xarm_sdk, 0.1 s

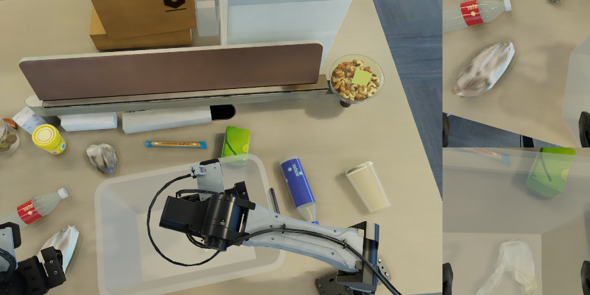R 298 -24 217, 53 -17 -83, -13 -98 12, 97. L 269 358 302, 46 1 -89, 1 -100 -1, 98. Camera 112 30 951, 37 -14 -92, -35 -94 0
right.set_servo_cartesian([297.7, -24.5, 216.6, 171.8, -32.7, -3.0])
right.set_gripper_position(838)
left.set_servo_cartesian([268.5, 357.6, 302.0, -179.1, -27.3, -0.1])
left.set_gripper_position(850)

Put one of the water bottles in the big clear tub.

right.set_servo_cartesian([304.8, -49.0, 285.1, 174.9, -35.4, -2.4])
right.set_gripper_position(774)
left.set_servo_cartesian([268.6, 357.6, 302.1, -179.1, -27.3, -0.1])
